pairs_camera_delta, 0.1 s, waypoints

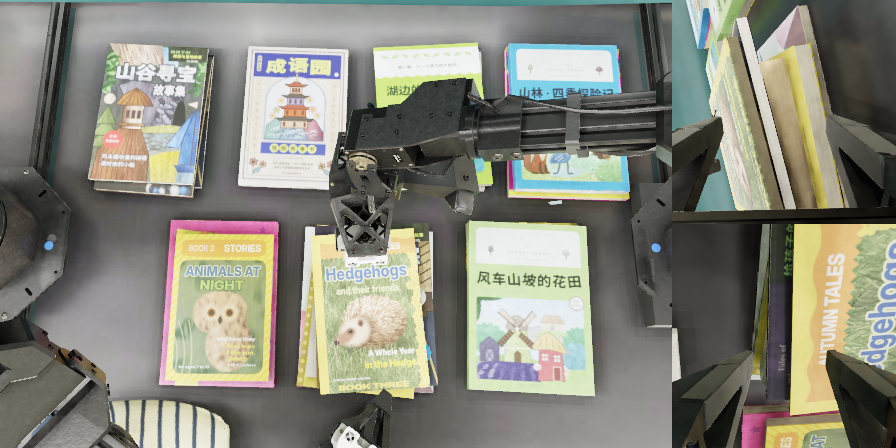R 26 2 756, -1 38 93, 7 92 -38, 40. L 48 222 727, 56 -63 54, -21 52 83, 57. Camera 809, -2 -25 -97

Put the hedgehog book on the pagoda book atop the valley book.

R: position x=+5 y=+5 z=+16 rotation rx=-0.1 ry=+1.8 rz=+0.3 grip=-1 | L: position x=+0 y=+1 z=-7 rotation rx=-0.7 ry=+0.5 rz=-0.4 grip=-1
